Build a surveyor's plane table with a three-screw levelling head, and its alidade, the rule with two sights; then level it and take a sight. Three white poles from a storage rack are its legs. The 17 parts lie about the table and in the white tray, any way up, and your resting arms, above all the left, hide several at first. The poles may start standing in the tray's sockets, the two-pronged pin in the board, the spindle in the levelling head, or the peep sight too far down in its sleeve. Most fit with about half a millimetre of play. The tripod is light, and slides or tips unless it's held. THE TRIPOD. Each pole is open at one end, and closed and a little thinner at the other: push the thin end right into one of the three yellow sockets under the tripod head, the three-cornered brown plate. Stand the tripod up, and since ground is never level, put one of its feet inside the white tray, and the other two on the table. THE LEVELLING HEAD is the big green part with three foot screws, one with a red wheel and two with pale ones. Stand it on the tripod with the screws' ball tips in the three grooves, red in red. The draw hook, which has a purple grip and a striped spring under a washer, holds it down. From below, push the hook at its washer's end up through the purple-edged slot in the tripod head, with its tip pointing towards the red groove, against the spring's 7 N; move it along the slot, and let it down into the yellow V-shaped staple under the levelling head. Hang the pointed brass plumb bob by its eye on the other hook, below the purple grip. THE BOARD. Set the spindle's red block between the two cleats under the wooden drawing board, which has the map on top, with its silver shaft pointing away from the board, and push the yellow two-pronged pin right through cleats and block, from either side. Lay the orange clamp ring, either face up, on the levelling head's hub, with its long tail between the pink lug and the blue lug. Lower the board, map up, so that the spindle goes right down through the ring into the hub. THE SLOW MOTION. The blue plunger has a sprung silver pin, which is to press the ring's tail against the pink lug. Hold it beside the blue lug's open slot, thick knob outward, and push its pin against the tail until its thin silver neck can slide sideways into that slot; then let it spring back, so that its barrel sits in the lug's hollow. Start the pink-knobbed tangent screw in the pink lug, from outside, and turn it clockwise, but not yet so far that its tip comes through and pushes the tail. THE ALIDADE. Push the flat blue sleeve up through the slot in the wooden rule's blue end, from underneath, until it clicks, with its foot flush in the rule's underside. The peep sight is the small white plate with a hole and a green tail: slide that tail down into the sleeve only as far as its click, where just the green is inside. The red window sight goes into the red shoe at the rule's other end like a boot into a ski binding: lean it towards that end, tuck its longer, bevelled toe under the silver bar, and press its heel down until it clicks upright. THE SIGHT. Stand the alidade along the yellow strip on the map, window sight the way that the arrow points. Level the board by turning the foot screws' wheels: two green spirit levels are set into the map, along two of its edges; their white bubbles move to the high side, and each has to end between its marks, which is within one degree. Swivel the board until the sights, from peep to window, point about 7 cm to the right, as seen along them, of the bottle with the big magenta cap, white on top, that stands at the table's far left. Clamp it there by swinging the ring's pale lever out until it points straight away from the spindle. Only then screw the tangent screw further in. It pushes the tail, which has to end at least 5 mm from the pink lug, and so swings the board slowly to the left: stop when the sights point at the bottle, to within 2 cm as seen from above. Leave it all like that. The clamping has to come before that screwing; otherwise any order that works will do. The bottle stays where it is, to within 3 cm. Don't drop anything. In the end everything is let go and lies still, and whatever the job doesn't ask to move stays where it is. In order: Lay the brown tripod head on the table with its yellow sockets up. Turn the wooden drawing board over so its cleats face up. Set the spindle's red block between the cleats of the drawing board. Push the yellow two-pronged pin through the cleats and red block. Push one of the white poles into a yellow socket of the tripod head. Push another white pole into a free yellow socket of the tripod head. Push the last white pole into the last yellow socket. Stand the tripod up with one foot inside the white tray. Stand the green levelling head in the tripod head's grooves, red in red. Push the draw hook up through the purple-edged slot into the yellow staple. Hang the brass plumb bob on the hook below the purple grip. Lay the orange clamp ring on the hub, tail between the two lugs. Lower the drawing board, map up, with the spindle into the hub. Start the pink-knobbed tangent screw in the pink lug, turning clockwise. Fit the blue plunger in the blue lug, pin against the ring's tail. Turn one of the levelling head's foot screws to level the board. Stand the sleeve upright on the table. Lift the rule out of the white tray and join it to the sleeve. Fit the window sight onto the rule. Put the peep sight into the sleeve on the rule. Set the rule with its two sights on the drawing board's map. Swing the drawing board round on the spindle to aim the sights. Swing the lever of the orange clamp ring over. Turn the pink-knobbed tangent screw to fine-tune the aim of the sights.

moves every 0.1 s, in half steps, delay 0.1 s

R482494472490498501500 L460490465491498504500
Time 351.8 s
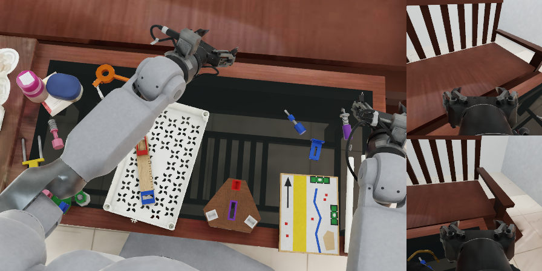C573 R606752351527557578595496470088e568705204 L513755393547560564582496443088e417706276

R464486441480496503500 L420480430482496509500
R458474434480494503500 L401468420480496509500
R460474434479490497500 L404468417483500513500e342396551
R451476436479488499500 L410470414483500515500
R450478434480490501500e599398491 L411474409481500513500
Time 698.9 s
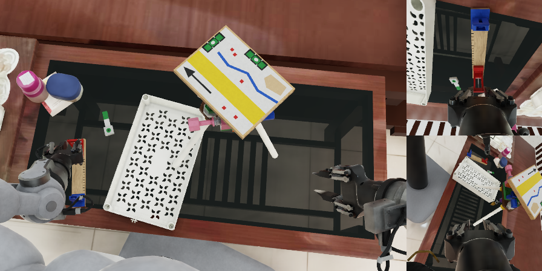C573 R554718294455584532485458589034e616636186 L416781333496578563400501492025e361653276

L499504488
L500500500500500500490
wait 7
L500500500500500500514
L500500500500500500514
L500500500500500500512
hold
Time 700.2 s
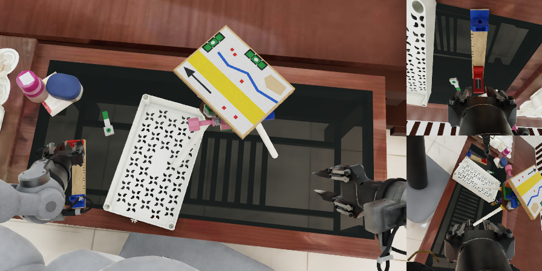C573 R554718294455584532485458589034e616636186 L416781332496578562400501492037e361653276

hold
hold
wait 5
L500500500500500500462
L500500500500500500462
L500500500500500500475
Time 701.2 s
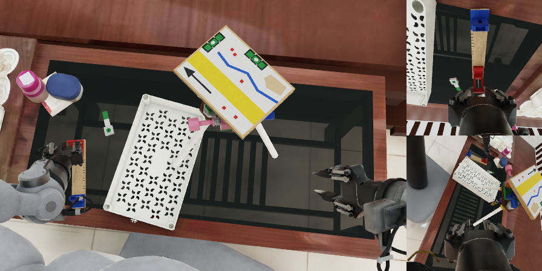C573 R554718294455584532485458589034e616636186 L416781332496578562400501492025e361653276

L500500500500500500476
L500500500500500500476
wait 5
L500502500
L500506500
L500508500
L500506498
L499502496
L500498494e495500489
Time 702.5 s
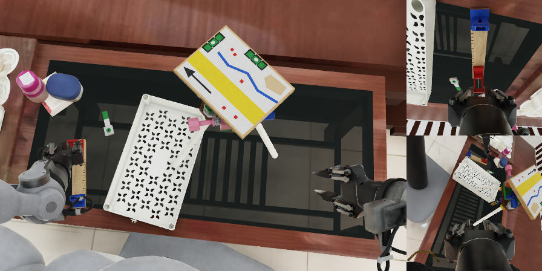C573 R554718294455584532485458589034e616636186 L416781333496578563400501492025e361653276

L500498492e495502487
L500502492
L503506495
L503508495
L502508493
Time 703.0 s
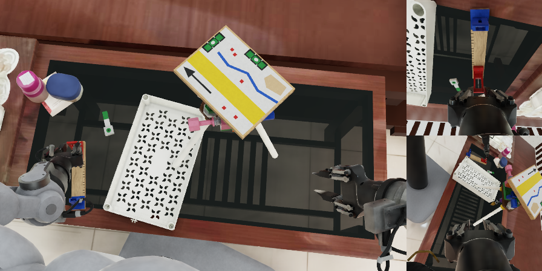C573 R554718294455584532485458589034e616636186 L416781331495578563400500492025e360654274

L502504493
L502500493
L502500493
L502502493
L499504496
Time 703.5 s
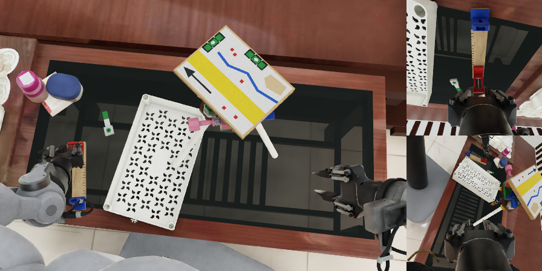C573 R554718294455584532485458589034e616636186 L416781331495578563400501492025e360654274

L499508496
L500500500
hold
L500498500
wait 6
L500502500
L500506500
L500508500
L500510500
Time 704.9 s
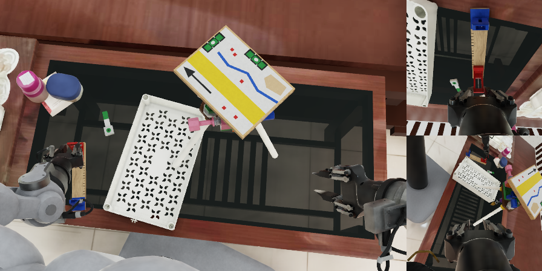C573 R554718294455584532485458589034e616636186 L416781331496578562400501492025e360654274

L500510500
L500506498
L500502494
L500500494506500500490
L500504492513500501490
